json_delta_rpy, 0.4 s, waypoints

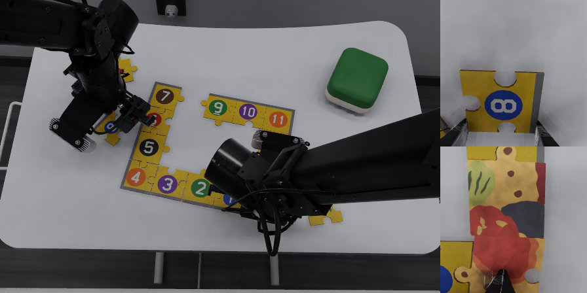R 214 -72 14, 29 -3 -96, -20 -98 -3, 0. L 367 176 12, 1 -1 -100, 58 81 0, 50. Camera -12 10 711, 42 -2 -91, 0 -100 2

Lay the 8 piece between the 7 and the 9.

{"right": {"position": {"x": -6.7, "y": -7.9, "z": -8.9}, "rotation": {"roll": -0.5, "pitch": 1.9, "yaw": -0.5}}, "left": {"position": {"x": 4.4, "y": -13.8, "z": 23.0}, "rotation": {"roll": -0.2, "pitch": 0.3, "yaw": -7.4}, "grip": 0.45}}
